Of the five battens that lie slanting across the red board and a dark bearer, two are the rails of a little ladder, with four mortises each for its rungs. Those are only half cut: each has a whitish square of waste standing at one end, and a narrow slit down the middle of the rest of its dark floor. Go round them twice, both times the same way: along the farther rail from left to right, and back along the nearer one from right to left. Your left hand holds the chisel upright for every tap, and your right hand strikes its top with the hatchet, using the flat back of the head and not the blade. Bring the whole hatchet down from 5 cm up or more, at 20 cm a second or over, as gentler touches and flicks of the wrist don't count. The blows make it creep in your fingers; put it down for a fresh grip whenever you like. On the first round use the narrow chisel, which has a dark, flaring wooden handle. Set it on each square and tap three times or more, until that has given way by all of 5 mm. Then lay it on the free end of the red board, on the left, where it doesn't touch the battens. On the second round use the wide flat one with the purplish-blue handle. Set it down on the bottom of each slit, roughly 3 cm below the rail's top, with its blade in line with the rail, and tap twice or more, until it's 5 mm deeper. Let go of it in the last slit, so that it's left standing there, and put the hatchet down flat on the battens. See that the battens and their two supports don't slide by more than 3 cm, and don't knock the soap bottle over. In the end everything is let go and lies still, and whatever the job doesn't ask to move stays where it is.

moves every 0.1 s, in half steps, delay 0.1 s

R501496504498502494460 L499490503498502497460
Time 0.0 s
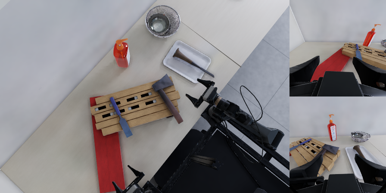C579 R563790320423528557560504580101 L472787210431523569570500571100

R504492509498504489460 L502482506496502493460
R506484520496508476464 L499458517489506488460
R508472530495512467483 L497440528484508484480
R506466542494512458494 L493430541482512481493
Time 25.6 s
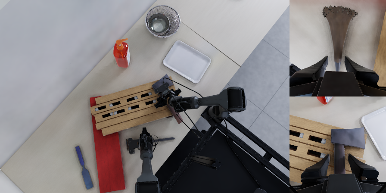C579 R527814313476590536584500554059 L503829247500600499488501599051

R501514504 L501522502
R501508504 L500514500
R502508503 L500512500
R502508503501502497460 L500510500497502499460
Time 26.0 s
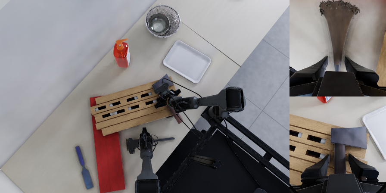C579 R526815313476590536584501554059 L503831247500600500488500599051

R502506503501502497460 L500510500497502499460
R502504503501500497460 L500508500499502498464
R500504500499500498468 L501506502500500500475
R500504500499500498468 L501506502500500500475
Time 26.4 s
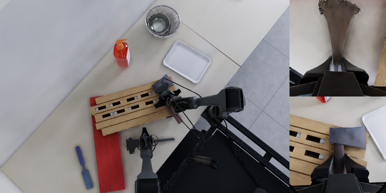C579 R527816313477590536584500554033 L503832247500600499488501599026

R500502500500500500468 L500506500500500500475
L500504500
L500504500
R498492501 L499494503
R498482504 L499484503
R494460506503502501490 L499460503
R492434506 L499436506
R493414504 L499418506
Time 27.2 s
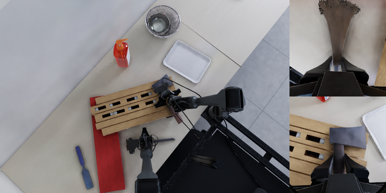C579 R527815313479591535584499554033 L503831246500600498488502599026

R488394503503498508490 L500404507
R482394502503496515490 L499420506
R481404501504496517490 L501436504
R484426501503498515490 L501456504
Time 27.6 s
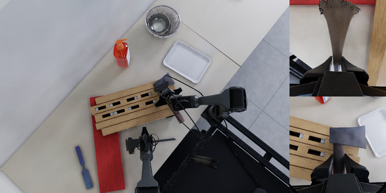C579 R528808313482592535585496553033 L503822247500600497488503599026

R485440503503498512490 L501466504
R484448501504498514490 L500470507
R482448502504498514490 L500470507
R481448503504498517490 L500472507
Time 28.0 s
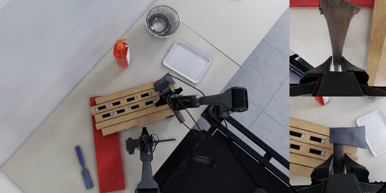C579 R528806313483592535585496553033 L503820246500600497488503599026

R481448503504498517490 L500472507
R482456502504498514490 L500478507
R487470502503498508490 L501486504
R494486502 L499494503
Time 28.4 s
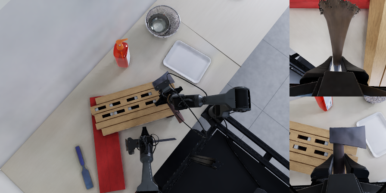C579 R526801313478591536585500553033 L503817247500600499488501599026

R498496501
hold
hold
hold
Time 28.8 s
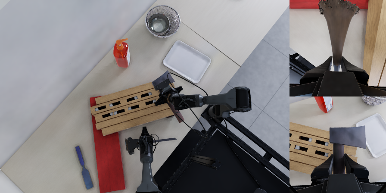C579 R526800313478591536585500553033 L503817247500600499488501599026

R493494500503492501490 L497492507503502501490
R488486501503488501490 L494486513506504501490
R474468501504474499490 L489470527510508501490
R462452501507464500490 L483456536516512502490
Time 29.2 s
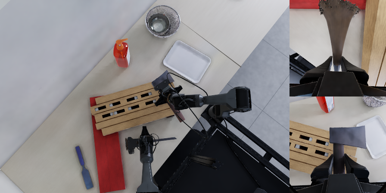C579 R526799313477590536582498557033 L503815248500600501489499599026

R456440503510456501490 L478446543519516504490
R457436505512456499490 L473440547522516504490
R460434505512454499490 L469446550525516505490
R460434505513454498490 L464450553527518508490
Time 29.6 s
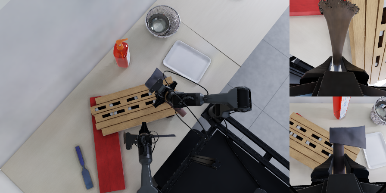C579 R519790314469588535566494575033 L500807256499599512498488599026

R460432505514454500490 L459458561529520512490
R462428504517454503490 L456462568532522512490
R463428506518454505490 L452460573536522514490
R463426506518454505490 L450458572536522517490
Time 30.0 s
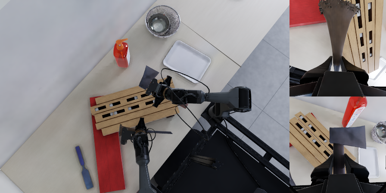C579 R513780314462587532543486589033 L495801263497597524509476597026

R465422505519454507490 L449454571537520519490
R463418503520454508490 L449450571536520522490
R465416502521456510490 L446448567534518523490
R465414502524456510490 L445444566536518524490
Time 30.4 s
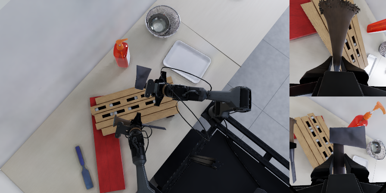C579 R509770315455584530518476595033 L488795273492591540523462590026

R468412502525456512490 L443442562534516525490
R469410504526456514490 L442440561533516528490
R471410503526456514490 L440438557534516530490
R472406502527458515490 L439436556533516531490
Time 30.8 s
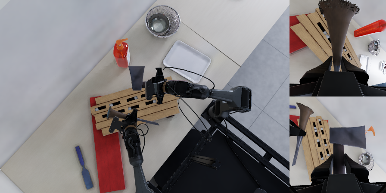C579 R506760316448580529495463593033 L480787280486583554536453581026

R474404501530458516490 L435440553532514534490
R474402501531458518490 L434444552532512537490
R476402500532460519490 L430452550533512538490
R477400498532460519490 L429458548532512541490
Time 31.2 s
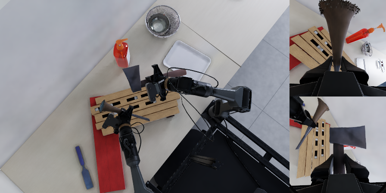C579 R504749316440576527474450582033 L471780287478571567550450570026

R481398496533460521490 L425458543530510545490
R483396497536460522490 L428462536530508545490
R485396496536462522490 L430464528527506544490
R488394496537464523490 L429462523525506548490
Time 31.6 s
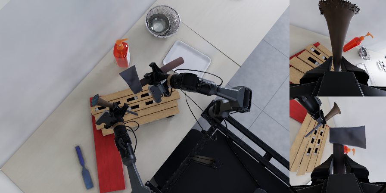C579 R503739316434570525458437565033 L460774293469556577565454560026

R489390495538464525490 L430460518524504547490
R491390494539464527490 L432458514524502547490
R493390493539466527490 L435460510523502549490
R496388491539468527490 L438462508522502550490
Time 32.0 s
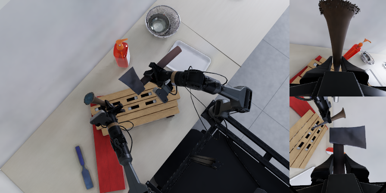C579 R503728316427564524448425541033 L450770295460539583576464554026

R487400494535472527490 L439468502520500552490
R476414497531476528490 L441470498520498552490
R452444503519482525490 L442470493520496552490
R429468509511488524490 L443470487520492552490
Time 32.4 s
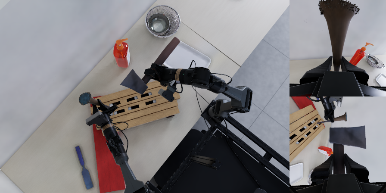C579 R503720316422558523445419519033 L441766296453522586584480551026

R409486515505494526490 L449476486517492547490
R403494517502496525490 L457482486514492539490
R424484512501498523490 L468486488512492525490
R435480510500498524490 L476496492507494514490
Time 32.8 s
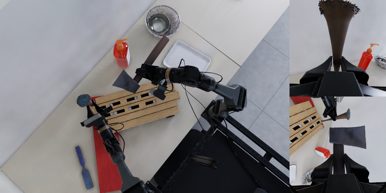C579 R493725318422558522444419515033 L434765294449507586586497551026

R443474509501498526490 L482504495506496508490
R445464508500498529490 L483508497505496504490
R450462507501498531490 L484508498505496504490
R460458505502498528490 L488502496506496506490
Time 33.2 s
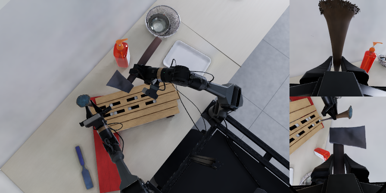C579 R487730320422559522443419515033 L433767294448506585585500552026

R465458505501498526490 L488498496508496504490
R466456503501498526490 L488496496508498504490
R466456503501498526490 L488498496507498503490
R465454505502498528490 L489500498507498503490
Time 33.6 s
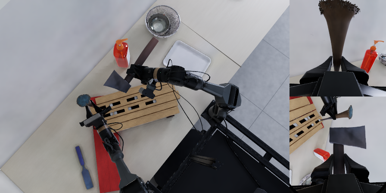C579 R484733321423560522442420515033 L432769295448507585585501552026

R465452505500498529490 L489500498507498503490
R469448504500498529490 L492496498507498503490
R472446505500500529490 L492494498507498503490
R475446502500500529490 L491490497509498503490
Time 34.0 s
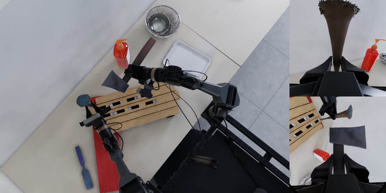C579 R482735321423560522442420514033 L432771295448508585585501553026

R477442501500500529490 L493490497508498504490
R478442500500498529490 L493490497508498504490
R481442501500498529490 L492488496509498503490
R481442501502498528490 L493488497509498503490
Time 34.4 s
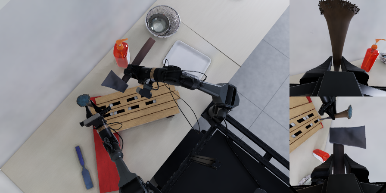C579 R482735321422559522443419514033 L432771295448508585585501553026

R481444501501500526490 L493488497508498504490
R484448501500500524490 L493490497507498503490
R487454499500500522490 L495494496
R490464499501500516490 L495498496
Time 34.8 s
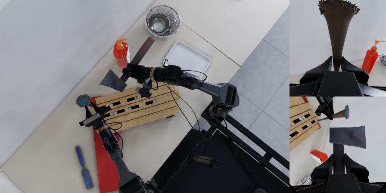C579 R480732321419555522447416514033 L431769295447505585585501553026

R496472501501500512490 L496502498
R498482501500500507490
R500490500
R502496499
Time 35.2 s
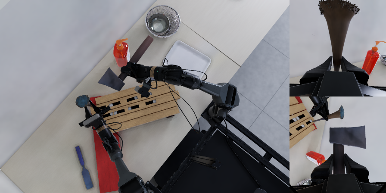C579 R478729322416550522452413514033 L431769295447504585585500553026

hold
hold
hold
hold
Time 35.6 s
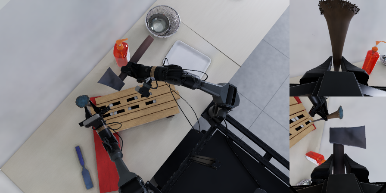C579 R479728322416549522453413514033 L431769295447504585585500553026

R500504500
R500504500
R488502501501500502490 L502500499
R478500500502498506490 L503502498
R455492497506498516490 L504506495497500499490
R431492494506496523490 L504508495
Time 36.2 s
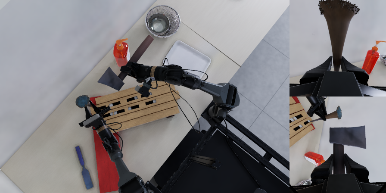C579 R478727322414547522455412514033 L431770294447505584585500553026

R413492489507494529490 L502512496497500499490
R404492483507492532490 L500514500496500498490
R405486477509492535490 L499516503
R407476473510492539490 L496520505496500498490
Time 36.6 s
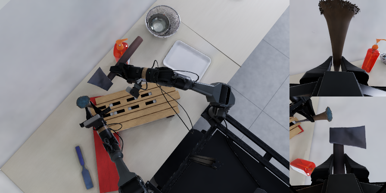C579 R465727321408533521469406510033 L431772294447507584585500553026

R414468466510492544490 L496520505
R425462464508490545490 L498514504
R446462469508492538490 L498512504
R458464470508492533490 L498512504
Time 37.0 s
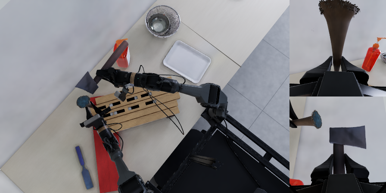C579 R450727317403514518487401506033 L431774294447507584585500553026

R467466469506494530490 L498512504
R473466470506494530490 L498512504
R477466472506494527490 L499512503
R483470475506496523490 L499510503
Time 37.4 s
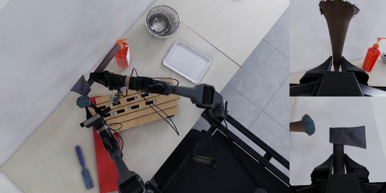C579 R444726314401500515500400505033 L431774294447507584585500553026

R487470477505496518490 L499510503
R490472478505498518490 L499510503
R492472477503498519490 L500510500
R492472477503496519490 L500510500
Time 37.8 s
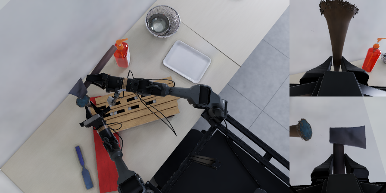C579 R441725311401493513508400503033 L431774295447506584585500553026

R494474480504496517490 L500510500
R497476485503498512490 L502508499
R500476486504498509490 L502508499
R502476489503498508490 L500508500
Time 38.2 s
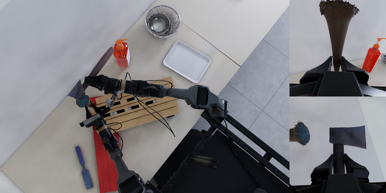C579 R439725310401488512513401503033 L431774295447506584585500553026

R505474489503498508490 L502508499
R505474489503498508490 L502508499
R505474489503500508490 L500506500
R504476492502500506490 L500506500
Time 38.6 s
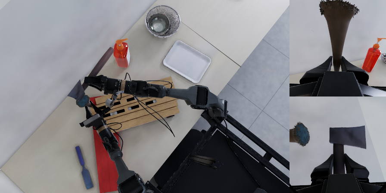C579 R439724309402487512514401503033 L431774295447506584585500553026

R503484493 L500506500
R502492496 L502506499
L500506500
L500506500
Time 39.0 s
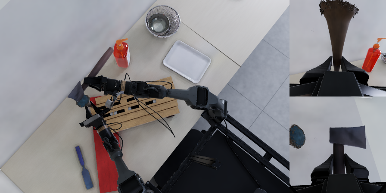C579 R439721308402484511517401502033 L431774295447506584585500553026

L500504500
L500504500
L500504500
L500504500
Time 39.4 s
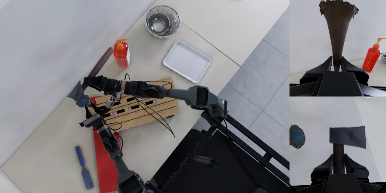C579 R439721308402484511517401502033 L431774295447506584585500553026

L500504500
L500504500
R487558499499498488490 L500504500
R471666493498496465490 L502504499
R467714491496494455490
R473678492498496461490
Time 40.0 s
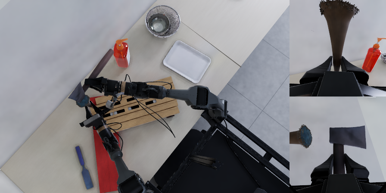C579 R439731308401490511510401503033 L431774295447506584585500553026

R481610493498498475490
R492550496504500488490 L500494500
R492548496506500487490 L500494500
R492550496506500487490 L500494500
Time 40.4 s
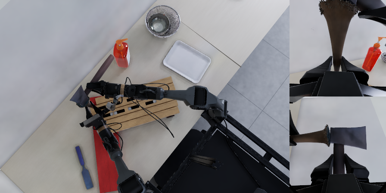C579 R438742307401498510502400506033 L430775295447508584584500554026

R492550496504498488490 L500496500
R492548496504498488490 L500496500
R492546496501498487490 L500496500
R492544496501500487490 L500496500
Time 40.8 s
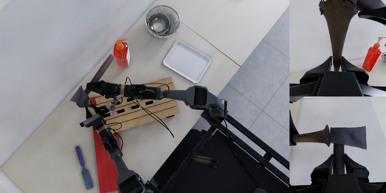C579 R438742307401498510503400505033 L431775295447508584584500554026

R492540496502500489490 L500496500
R495540496502500489490 L503496501
R495538496502500489490 L500496500
R495536496502500489490
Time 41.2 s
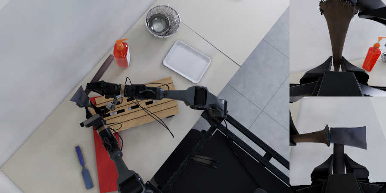C579 R438742307401498510503400505033 L431775295447508584584500554026

R495534496502500489490
R495532496503500491490
R495532496502498492490
R495530496502498492490
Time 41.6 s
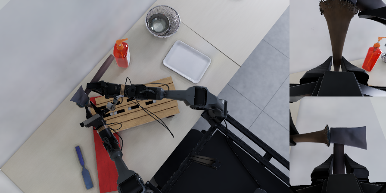C579 R438742307401498510503400505033 L431775295447508584584500554026

R496528498500500493490
R496526498502500492490
R496524498502500492490
R496524498500500493490
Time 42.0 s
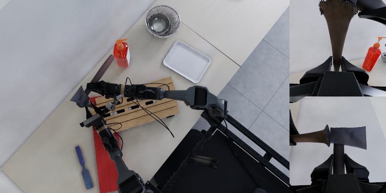C579 R438742307401498510503400505033 L431775295447508584584500554026

R496522498501500494490
R496520498
R496518498
R496518498
R496516498
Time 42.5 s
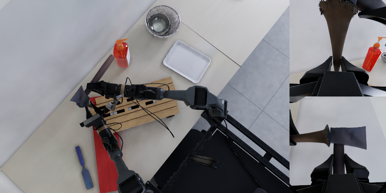C579 R438742307401498510503400505033 L431775295447508584584500554026

R497516499
R497516499
R497514499
R497514499
R497514499
R497512499
R497512499
R497512499
R499510498
R499510498
R497510499
R499510498
R499510498
R497510499
R499510498
R498482501501500502490 L500506500
R498454501501500509490 L500512500
R501426502503500515490 L500510500
R504406502502500521490 L501510502
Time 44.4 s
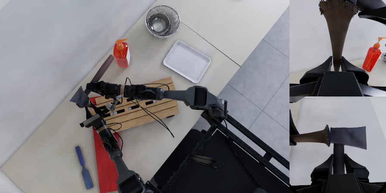C579 R437742307400498510502400504033 L430775294446508584584499554026

R509392506500500524490 L502510503
R514382507500502529490 L504510502
R518380509497502531490 L505510504495502503490
R522372512496502534490 L505510504495502503490
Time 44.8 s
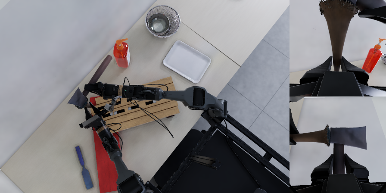C579 R436742306400500509500400501033 L429775294446507584584497555026

R525364512493502536490 L505508504493502504490
R526360514491500537490 L506508506493502504490
R528354513492500539490 L506508506493502504490
R529356514491502540490 L506508506493502504490
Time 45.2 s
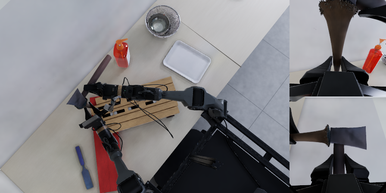C579 R435741305400501509499400499033 L429775293445507583583496555026

R532356515491502540490 L506506506495504503490
R532358515492502542490 L508506504495504503490
R531358513491502540490 L507506503
R532356515491502540490 L507506503
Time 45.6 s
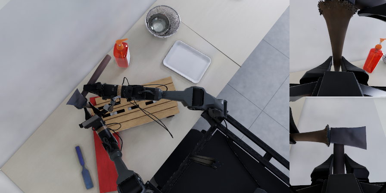C579 R435741305400502509498400499033 L429775293445507583583498555026

R532358515491500540490 L505506504
R532358512492500542490 L504504502
R532356512492500542490 L499504498
R533356509495500542490 L492504496503496491490
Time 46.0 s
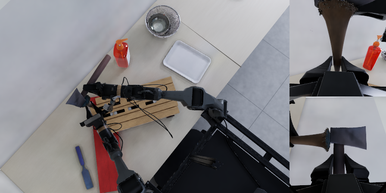C579 R434742306400503509497400500033 L431775295448507585585504552026

R536358510495500542490 L490504492505494489490
R536358510496500541490 L491504494505494489490
R536358510496502541490 L491504494503496491490
R537358509496500541490 L492504496503496491490
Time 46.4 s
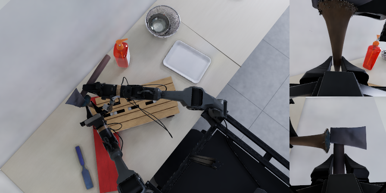C579 R434742306400503509497400500033 L431775295448507585585505552026

R538358510496502541490 L492504496504496492490
R538358510495500542490 L494502494504496492490
R536360507496500541490 L498502497
R535372505497500538490
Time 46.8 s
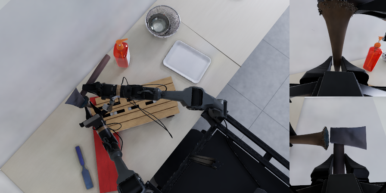C579 R434739305400501509500400501033 L430775294446507584584501554026

R529396507500500532490 L504504502
R522426507500502524490 L505502504
R513454508499502517490 L504502502
R510468508502502513490 L504502502
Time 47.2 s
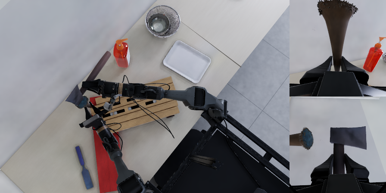C579 R437727305401491509510400502033 L430775294446507584584500554026

R509470506499500513490 L504502502
R507472507501500512490 L504502502
R506478506499500510490 L504502502
R505484504502500506490 L504502502
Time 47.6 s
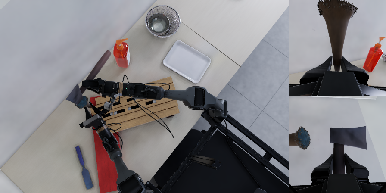C579 R437725306401487509513401503033 L430775294446507584584500554026

R503490501 L504502502
R502496499 L504502502
hold
hold
